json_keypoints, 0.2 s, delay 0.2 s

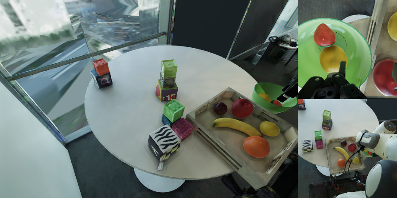R 364 -177 133, 11 5 -99, -17 99 3, 65. Camera 324 438 505, 58 -38 -72, -55 -83 -1
{"arm": {"points": [350.8, -182.0, 252.1, 371.4, -218.3, 131.8, 357.1, -134.8, 134.1]}}

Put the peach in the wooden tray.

{"arm": {"points": [380.8, -218.8, 237.8, 406.1, -255.4, 118.6, 382.2, -174.2, 118.7]}}
